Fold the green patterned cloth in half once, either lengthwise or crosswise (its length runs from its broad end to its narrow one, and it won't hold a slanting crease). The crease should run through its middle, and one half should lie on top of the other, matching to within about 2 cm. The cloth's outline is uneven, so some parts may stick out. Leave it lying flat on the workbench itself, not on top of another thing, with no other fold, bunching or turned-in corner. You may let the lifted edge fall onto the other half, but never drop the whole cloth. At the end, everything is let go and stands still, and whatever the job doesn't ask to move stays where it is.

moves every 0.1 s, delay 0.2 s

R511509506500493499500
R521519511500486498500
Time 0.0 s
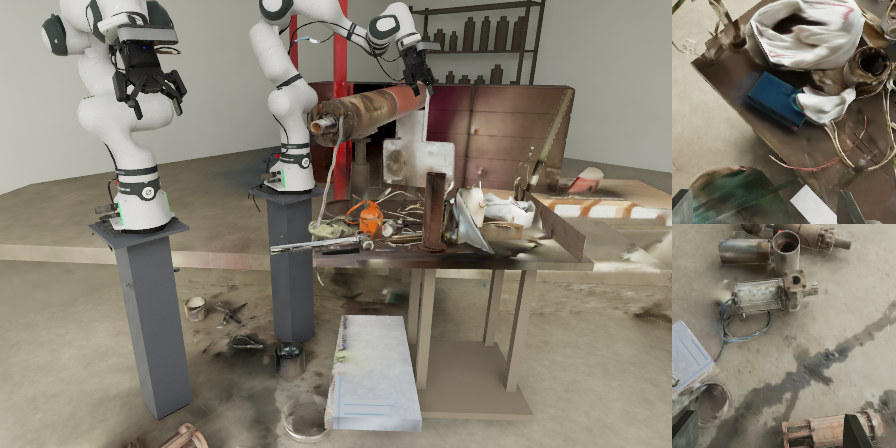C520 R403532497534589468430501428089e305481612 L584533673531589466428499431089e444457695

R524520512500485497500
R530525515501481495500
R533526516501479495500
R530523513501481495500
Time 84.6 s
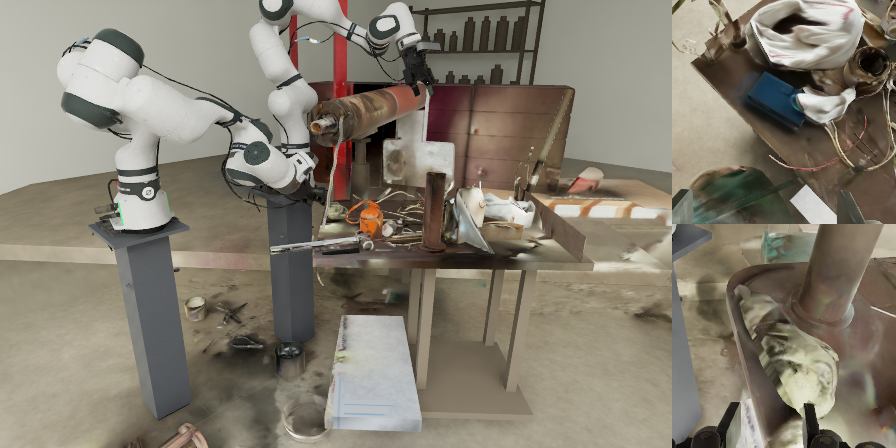C520 R486608586539560570591485461042e375509496 L584533673531589466428499431089e444457695

R502499496
R501499497
R500500499
hold
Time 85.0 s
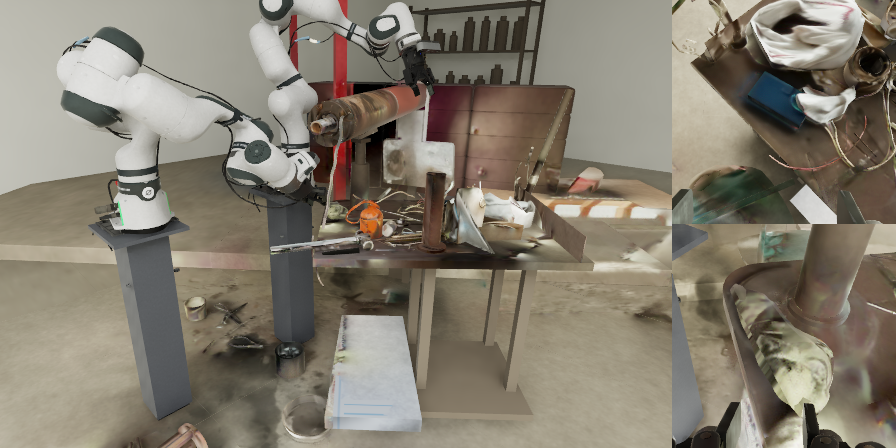C520 R486607585539560569591487460042e375508496 L584533673531589466428499431089e444457695

hold
hold
hold
hold
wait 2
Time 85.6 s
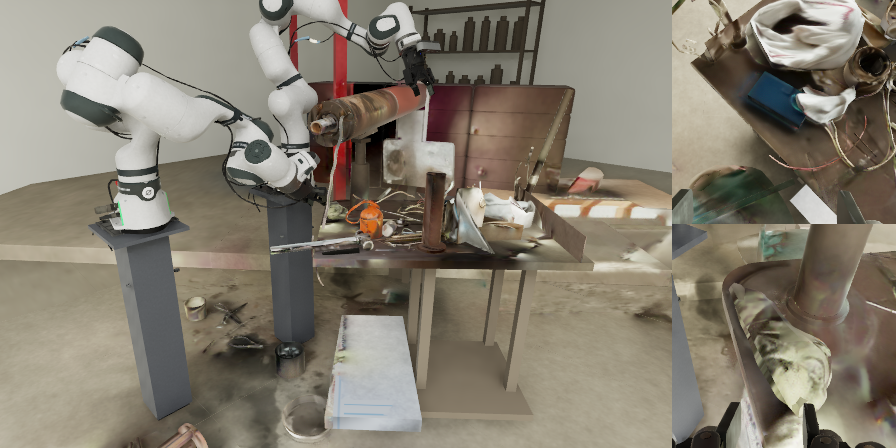C520 R486607584539560569591487460042e374508496 L584533673531589466428499431089e444457695

hold
hold
hold
hold
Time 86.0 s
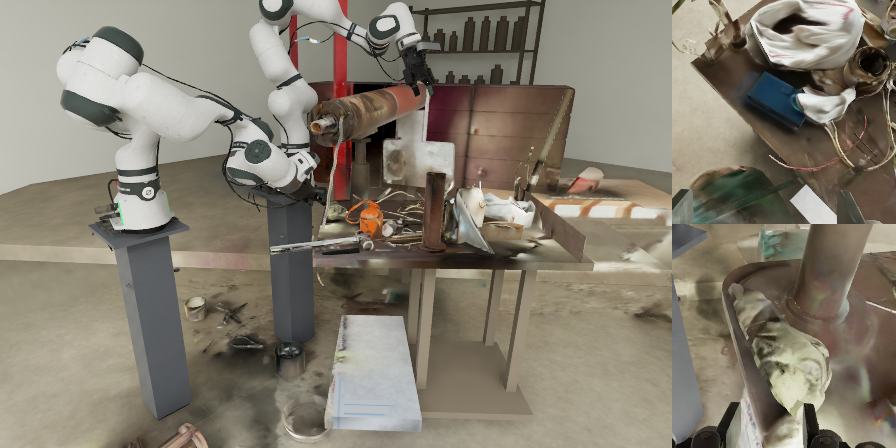C520 R486607584539560569591487460042e374508496 L584533673531589466428499431089e444457695

hold
hold
R492498494501502501540
R484495486501504501540
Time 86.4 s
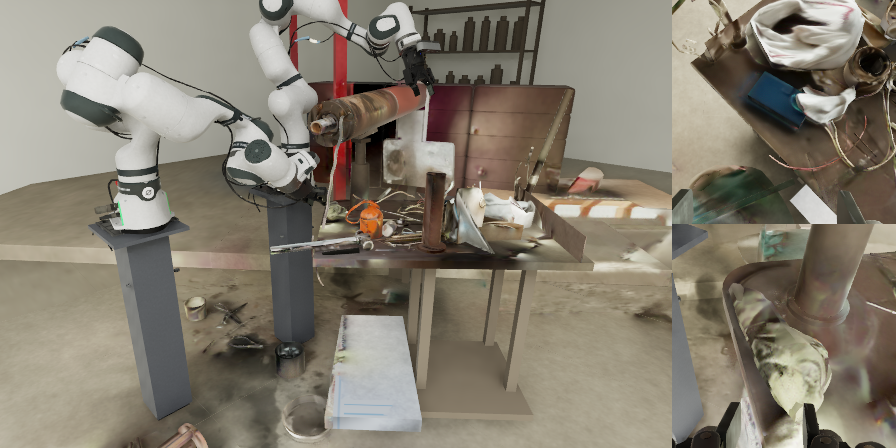C520 R486607584539561569591486461042e374508496 L584533673531589466428499431089e444457695

R478493481502505502540
R477492479501506502535
R478491482501505502526
R484493488500503501516
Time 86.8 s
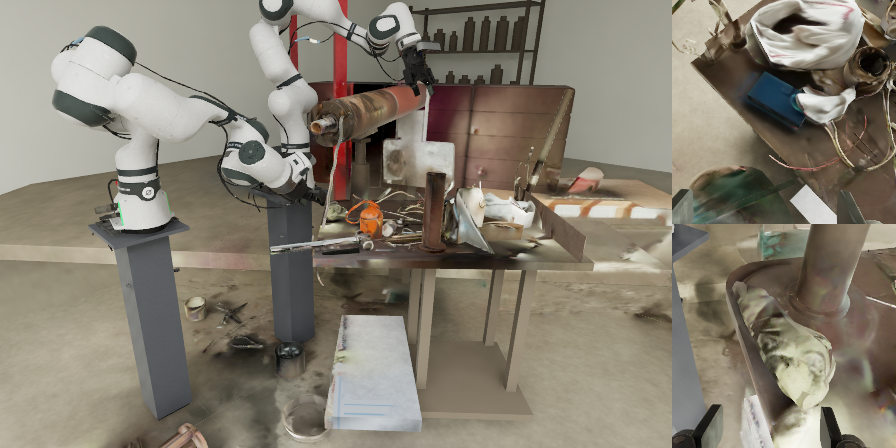C520 R483607581541560569590488457069e370508495 L584533673531589466428499431089e444457695

R487494492499503501507
R490496493498502502500
R491496493498502502500
R492496492498502502500
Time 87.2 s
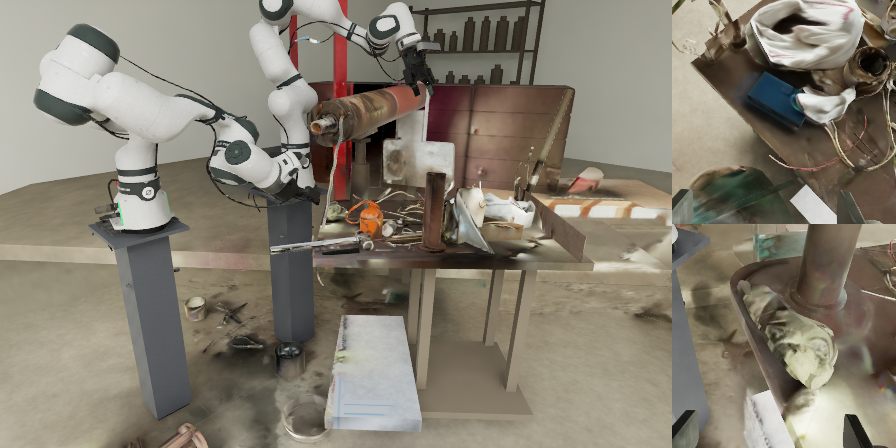C520 R478605578543559569588490454089e362507494 L584533673531589466428499431089e444457695

R491496491498502501500
R491497490499502501500
R491497491
R494497493
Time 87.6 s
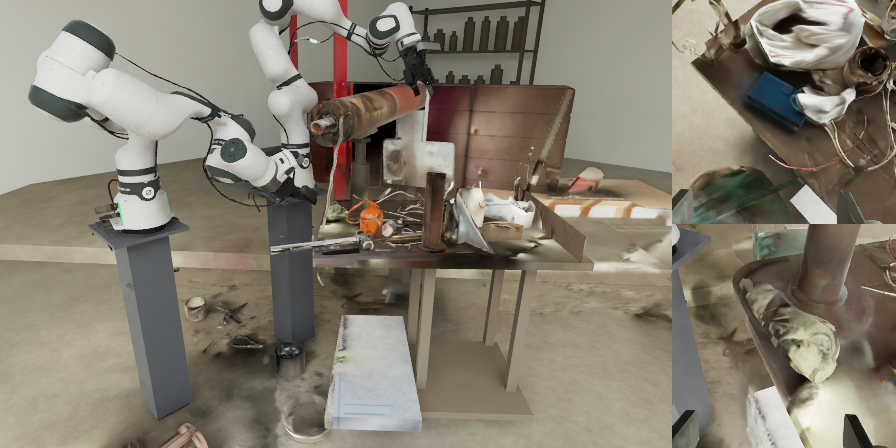C520 R476604576543559568588491452089e360505494 L584533673531589466428499431089e444457695

R496498496
R498498498
R498499498
R499499498
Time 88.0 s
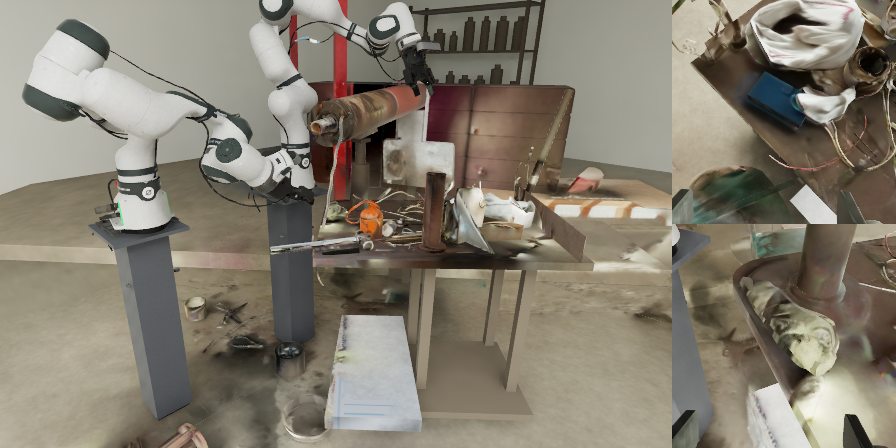C520 R474604575544559568587491451089e357505494 L584533673531589466428499431089e444457695

R499499498
R499499498
R499499498
hold
hold
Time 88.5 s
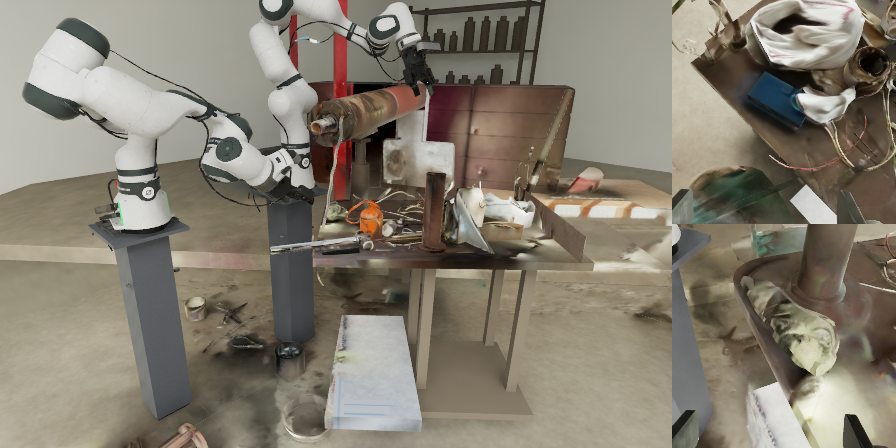C520 R474604575544560567587491452089e357504494 L584533673531589466428499431089e444457695

hold
hold
hold
hold
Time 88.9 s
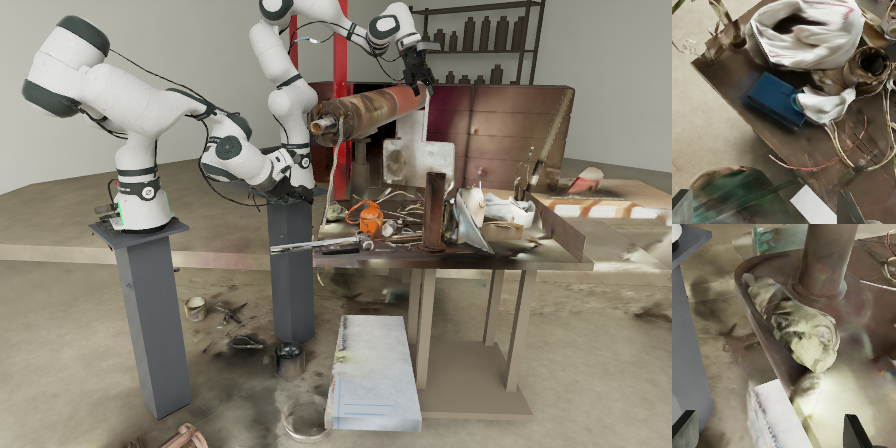C520 R474604574543561567587491452089e357503495 L584533673531589466428499431089e444457695

hold
hold
hold
hold
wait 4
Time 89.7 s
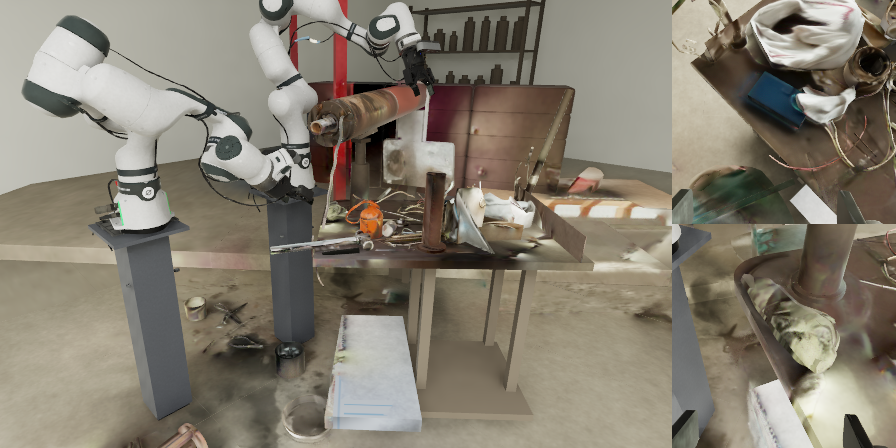C520 R474603574543560567587491451089e357503495 L584533673531589466428499431089e444457695

hold
hold
hold
hold
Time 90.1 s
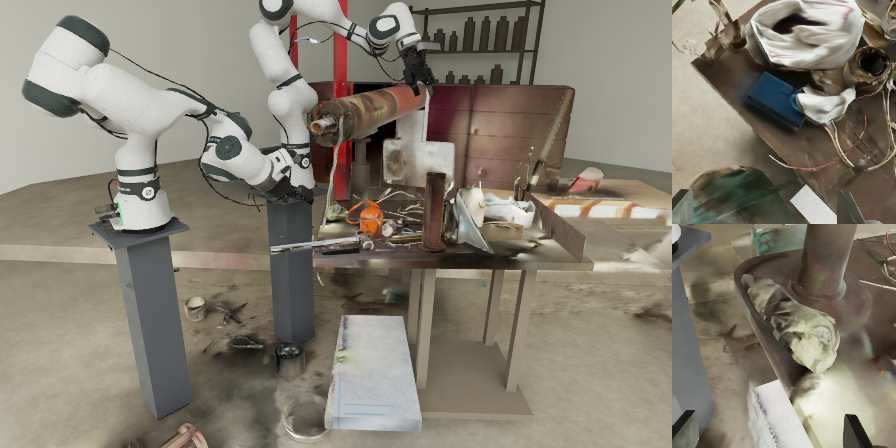C520 R474603574543560567587491451089e357503495 L584533673531589466428499431089e444457695

done
